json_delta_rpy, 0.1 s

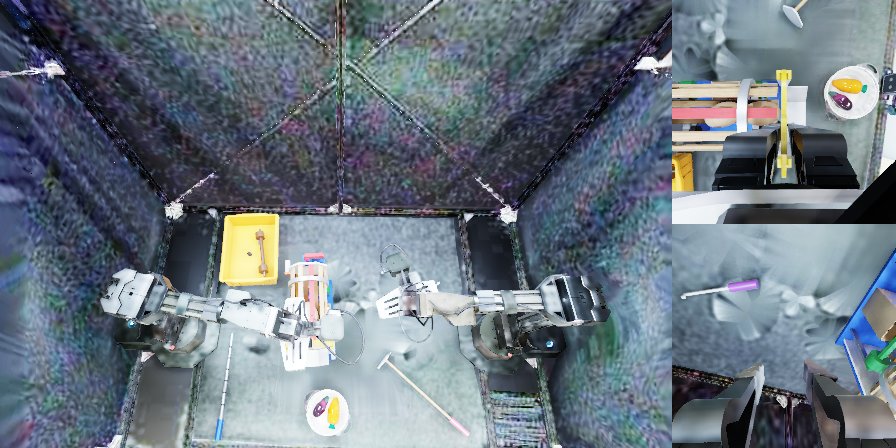R 54 -154 240, 33 11 -94, -35 94 -1, 30. L -62 72 290, 1 -26 -97, -100 -7 0, 5. Camera -225 -6 1236, 45 2 -89, 2 -100 -1

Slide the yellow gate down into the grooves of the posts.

{"right": {"grip": 0.47}, "left": {"position": {"x": 0.1, "y": 0.3, "z": -2.0}, "grip": 0.00}}
